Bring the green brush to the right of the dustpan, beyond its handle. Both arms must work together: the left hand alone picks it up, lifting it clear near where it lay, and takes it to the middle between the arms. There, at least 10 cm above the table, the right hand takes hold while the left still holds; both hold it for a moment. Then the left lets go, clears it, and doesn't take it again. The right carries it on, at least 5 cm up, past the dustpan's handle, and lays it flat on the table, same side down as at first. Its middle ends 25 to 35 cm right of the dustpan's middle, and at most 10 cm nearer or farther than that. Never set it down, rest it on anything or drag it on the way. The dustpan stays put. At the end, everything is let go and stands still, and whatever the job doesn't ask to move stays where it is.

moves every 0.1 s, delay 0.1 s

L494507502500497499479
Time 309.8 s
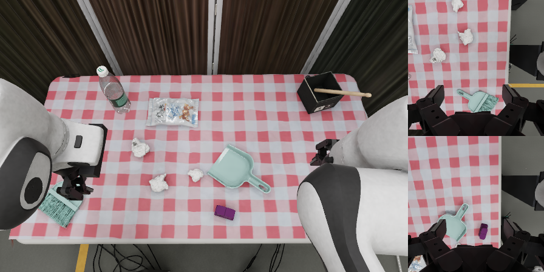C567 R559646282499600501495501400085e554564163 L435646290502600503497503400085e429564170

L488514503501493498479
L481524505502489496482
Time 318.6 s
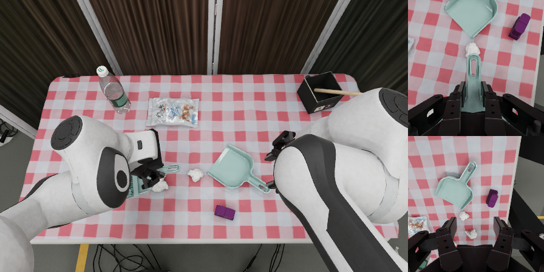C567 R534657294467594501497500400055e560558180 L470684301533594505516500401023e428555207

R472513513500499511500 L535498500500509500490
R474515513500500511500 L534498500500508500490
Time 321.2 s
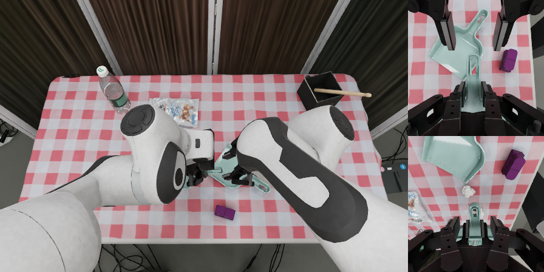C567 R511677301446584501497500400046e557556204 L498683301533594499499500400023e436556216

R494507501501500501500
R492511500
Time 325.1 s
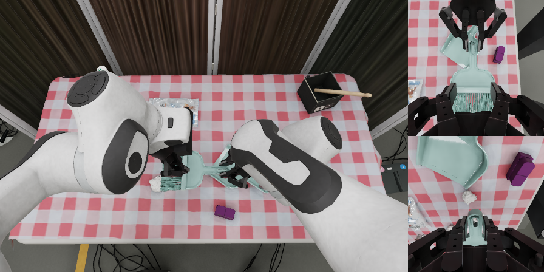C567 R512684301445584502497501400023e555556211 L486657301534594499498500400051e425556197

R537503499 L493490501
R536502500 L497496500
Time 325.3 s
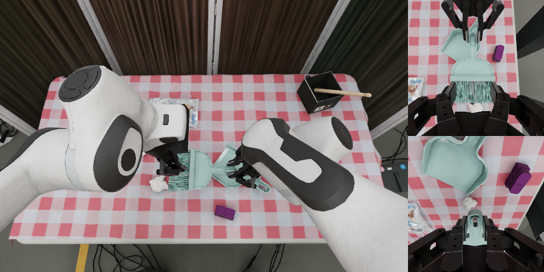C567 R520685302445584502496501400023e556556210 L484653301534594499498500400051e424556196

R534502499 L500503500
R534502499 L501502501
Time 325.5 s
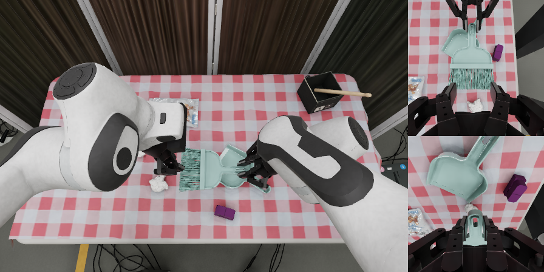C567 R527685302445584502497501400023e557556210 L484654301534594499498499400051e424556195

R536502500 L501500502
R535502501
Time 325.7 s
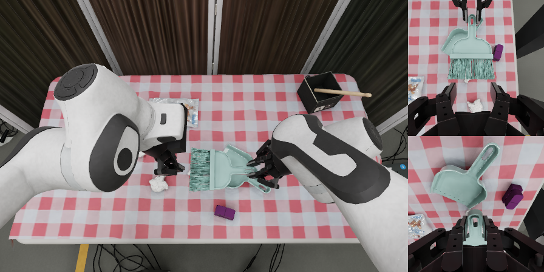C567 R534685301445584503496501400023e558556210 L484654301534594499498500400051e424556195

R535503501
R535504500
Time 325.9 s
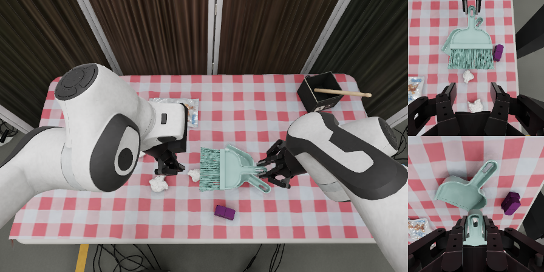C567 R541686302445584503496501400023e559556211 L484654301534594499498500400051e424556195

R535503500
R535503500
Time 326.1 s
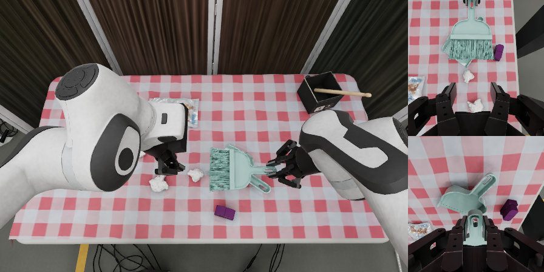C567 R548686302445584503496501400023e560557212 L484654301534594499498500400051e424556196

R535503501
R535504500499500499490
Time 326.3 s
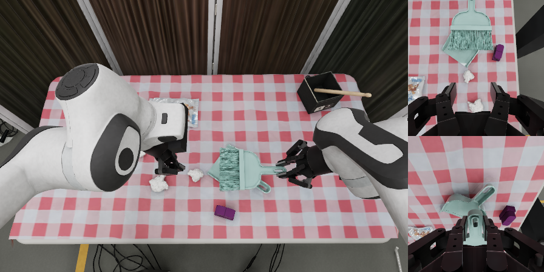C567 R555687302445584503496501400023e561557214 L484654301534594499498500400051e424556196

R535503500
R535503500
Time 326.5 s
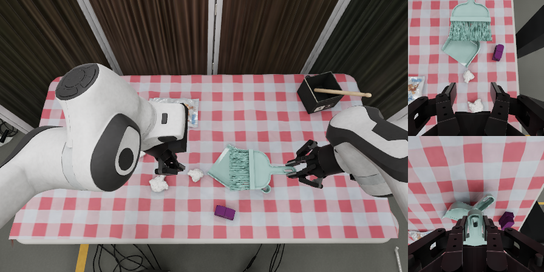C567 R562687302446584502496500400023e562557216 L484654301534594499498500400051e424556196

R535503501
R536504501
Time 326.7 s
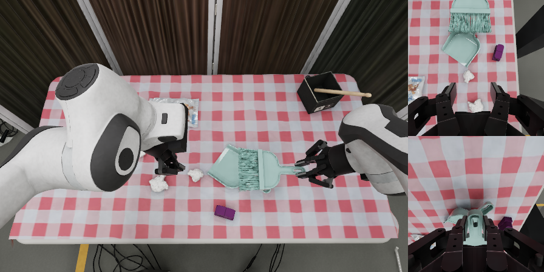C567 R570688302446584503496500400023e563558218 L484654301534594499498500400051e424556196

R535503500
R535503500
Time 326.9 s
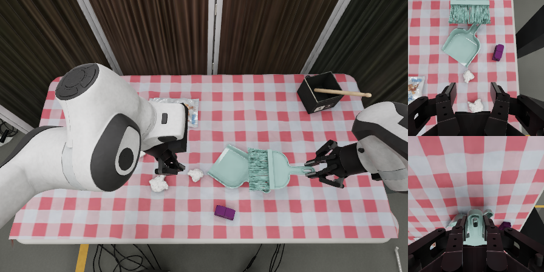C567 R577688302446584502496500400023e564559221 L484654301534594499498500400051e424556196

R535503500
R535503501
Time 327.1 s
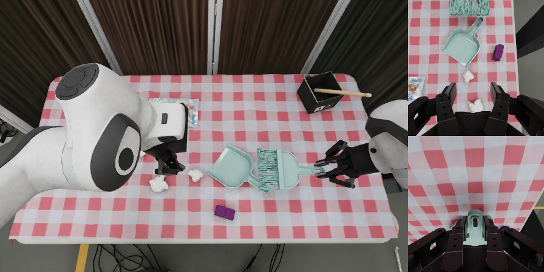C567 R584689302446584503496500400023e566560224 L484654301534594499498500400051e424556196

R535503501
R535503500
